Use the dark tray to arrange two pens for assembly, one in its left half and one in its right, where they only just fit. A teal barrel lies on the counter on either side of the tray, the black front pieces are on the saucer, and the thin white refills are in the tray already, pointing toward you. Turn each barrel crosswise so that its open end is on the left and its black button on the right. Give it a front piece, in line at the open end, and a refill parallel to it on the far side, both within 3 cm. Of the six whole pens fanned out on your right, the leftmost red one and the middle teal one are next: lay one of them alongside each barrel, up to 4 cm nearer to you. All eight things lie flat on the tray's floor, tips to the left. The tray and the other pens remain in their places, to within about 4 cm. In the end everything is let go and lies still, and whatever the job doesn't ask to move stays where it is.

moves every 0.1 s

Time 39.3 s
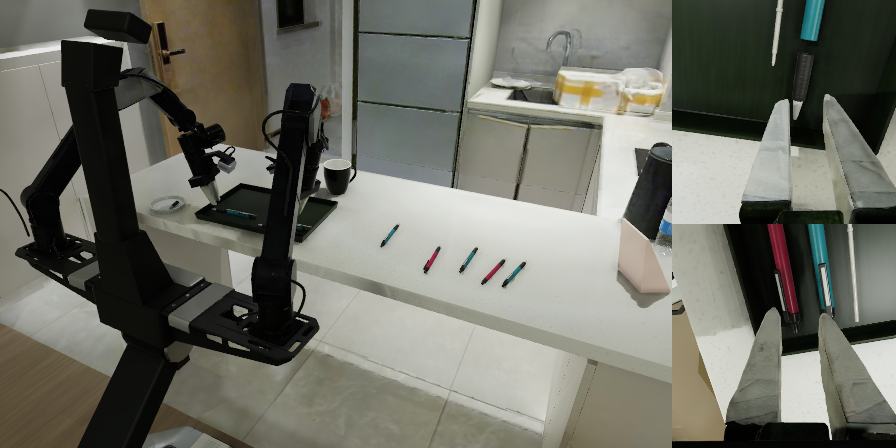C529 R472653538476596516558501582023 L408656570529596494481499402020

R537492490502514501505 L487498506500486499500
R537493490502514501500 L487498505500487498500
R537494490502514501500 L487498505501487498500
R537495489502514501500 L486497505501486499500
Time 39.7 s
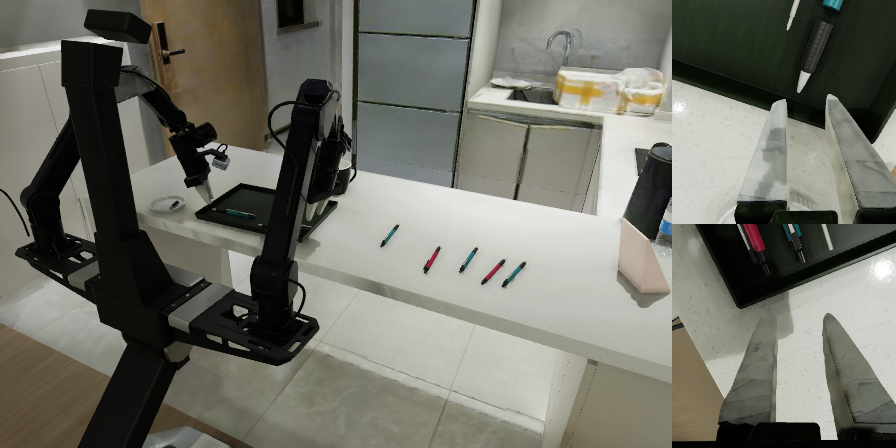C529 R483652534478595521570501571025 L404656572530595498498499400021

R538496489502514501500 L487498505501486499500
R538497490502515501500 L487498506500487498500
R538498490502515501500 L487498506500487498500
R537498490502514501500 L486498506501486498500
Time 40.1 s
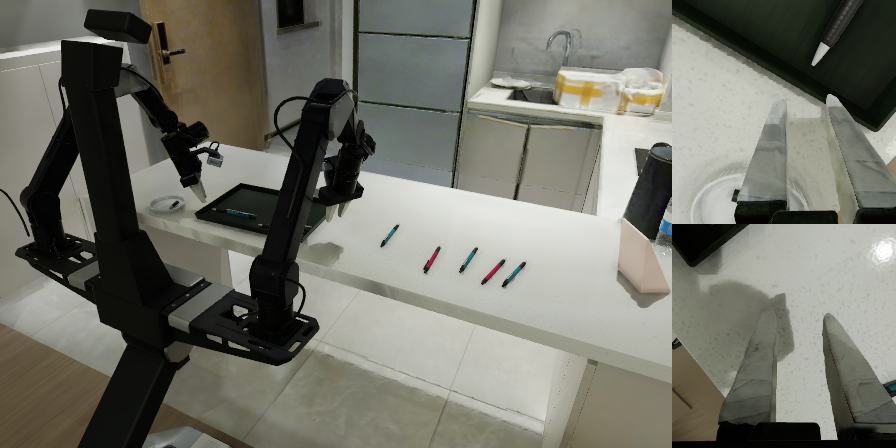C529 R499651530481594527584501555025 L399656574531595505519499402021

R537498490502514501500 L487498505501487499500
R538497490502515500500 L486499505501487499500
R538498489502515500500 L487499506501486498500
R538498489502514500500 L487499505501486498500
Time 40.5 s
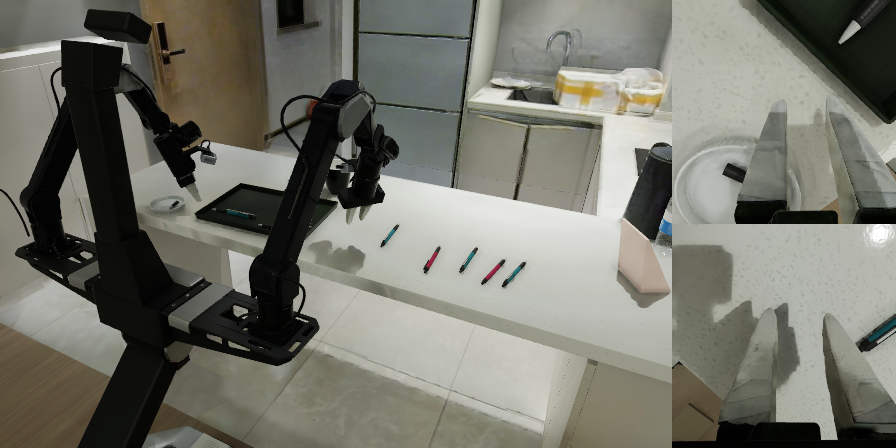C529 R512651526486594532593501538025 L394656575531594512538499407021

R538498489502514500500 L487498505501487499500
R538498490503514500500 L487498505501487499500
R538498490503514500500 L487498506501486499500
R538499489502515500500 L486499506501486499500
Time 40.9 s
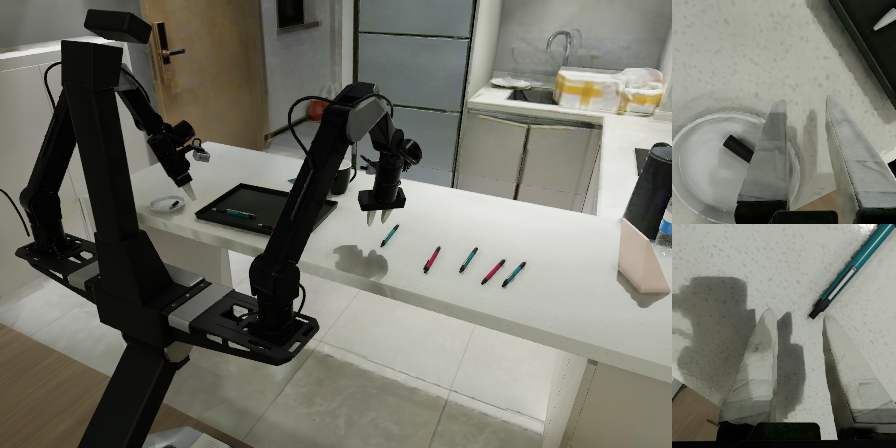C529 R526651522492593537598501520025 L389656577529594518555499416021

R538499489502515500500 L487499506501487498500
R539499490502514499500 L487499505502487498500
R539500490502514499500 L486499505502487499500
R539500490502514500500 L486499505501487499500
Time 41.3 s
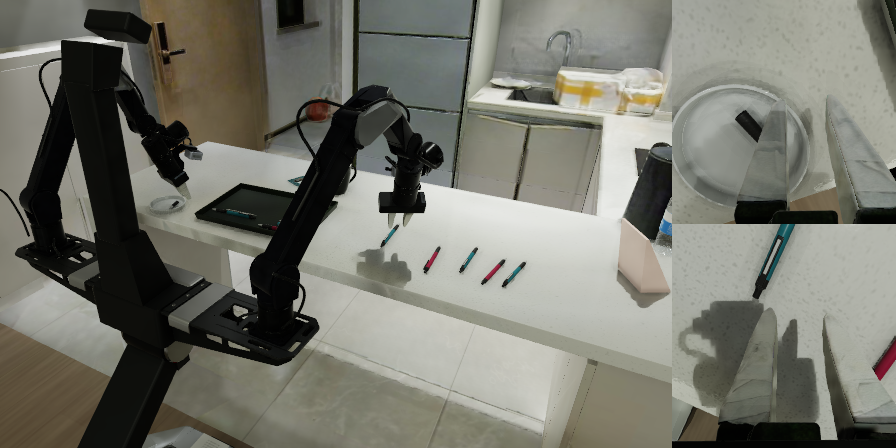C529 R539651519499592540600501501025 L384656578526593524569499428021

R539500490502514500500 L487499506501486499500
R539501489502514499500 L487499506502486499500
R538501489502514499500 L488500505502487499500
R539502489502514499500 L488500504501487499500
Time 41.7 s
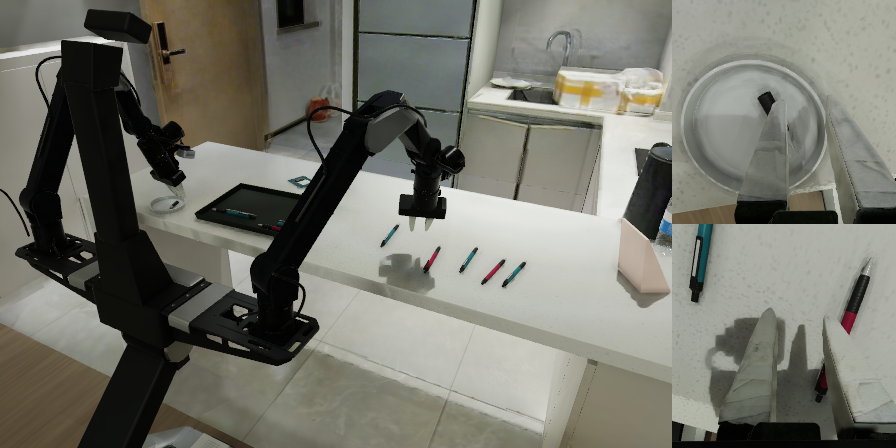C529 R553651515506591541598501482025 L379656580521593530582500443021

R540503489502514498500 L490500504501486499500
R540504489502514498500 L492499504502486499500
R538505489502514499500 L494499504502487499500
R537506489502514499500 L495499503501488499500
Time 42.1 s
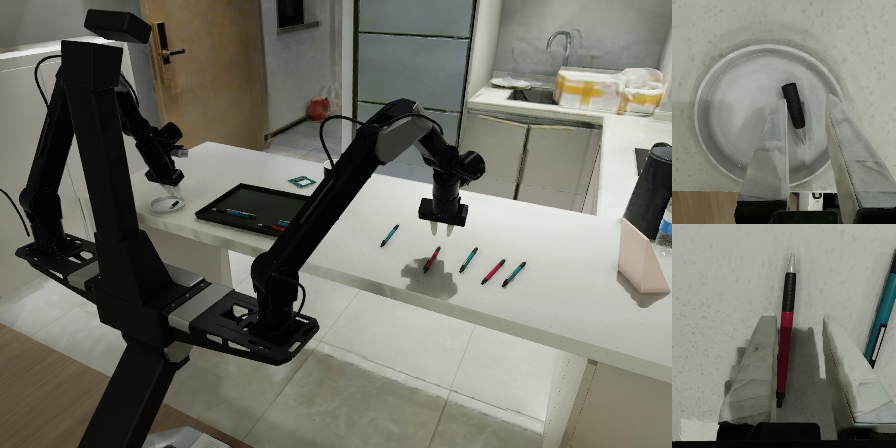C529 R565653512514590541594501466025 L376657581516592535591500458021

R525504493501509499500 L497499502501493499500
R521504494501507499500 L498499501501494500500
R520504495501507499500 L499499501501493500500
R520505494501507499500 L500499501501494499500
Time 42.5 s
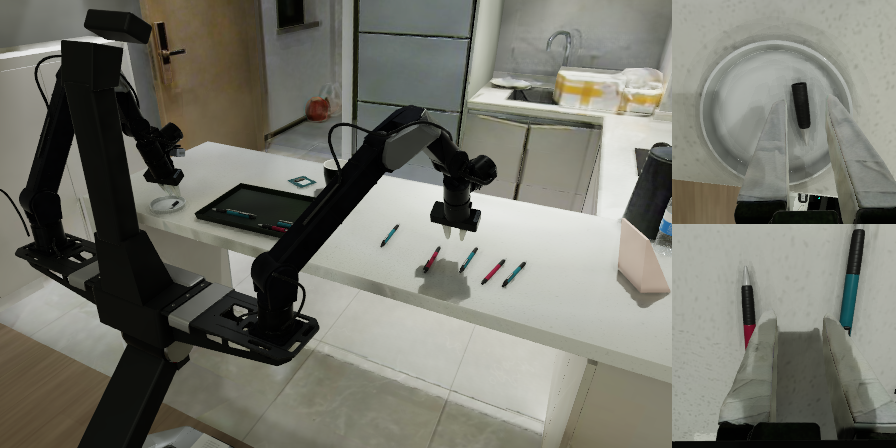C529 R574655510520589541589501454025 L375657582512592538595500470021

R518505493500507499500 L500500501501495499500
R515504495500506499500 L499500501501496500500
R512503497501504499500 L499500501501497500500
R511503497501503499500 L500500501500497500500
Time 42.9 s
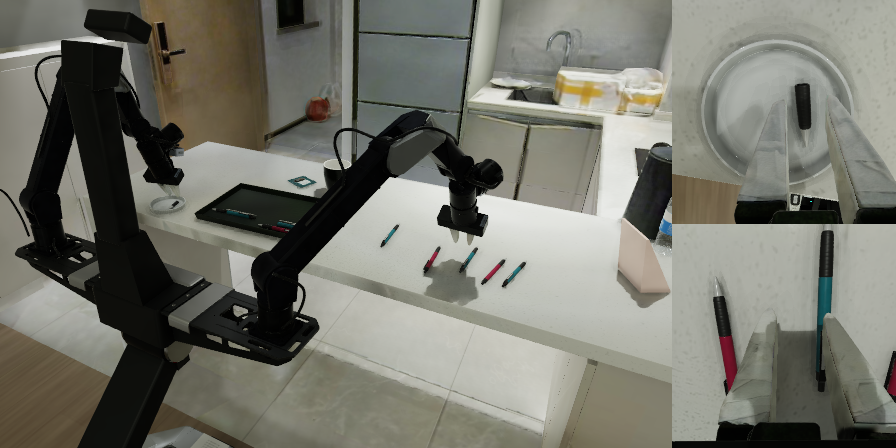C529 R579657508523589539586501449025 L374656582510591539597500475021

R510503496500503499500 L500500501500497500500
R510502496500503499500 L500500500500498500500
R510502497501504499500 L500500501501498499500
R508502497501503499500
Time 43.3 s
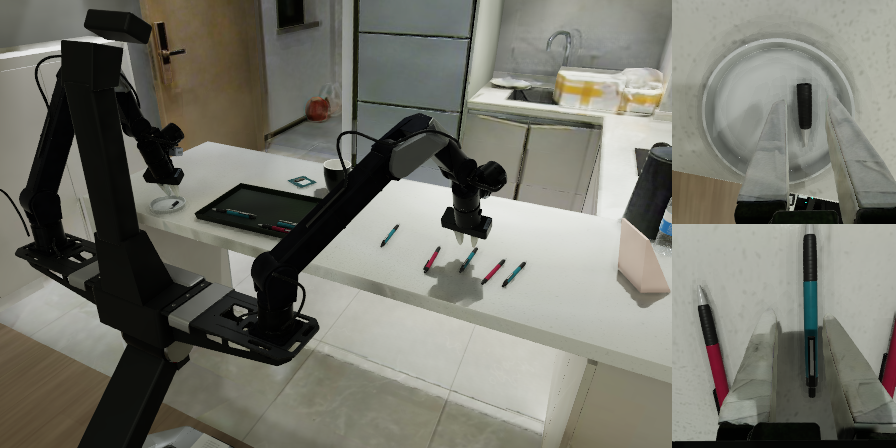C529 R581658508525589539584501446025 L374656582509591540598499479021

R505501497
R503500498
R503500498
R503500498
R502500498
